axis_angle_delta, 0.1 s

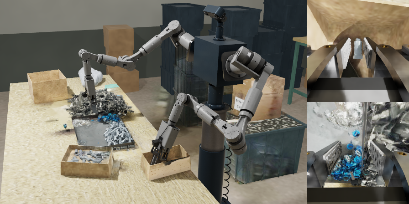R 589 -308 75, -9 0 -100, 0 -100 0, 47. L 452 355 30, 42 6 -91, 12 -99 -2, 22. Camera 942 1674 845, -32 -88 -34, -94 35 0

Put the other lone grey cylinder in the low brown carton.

right position: 0.0 0.0 0.0; gripper: 4.7
left position: 0.2 -0.3 3.8; rotation: -0.54 -0.84 0.01 0.7; gripper: 2.3
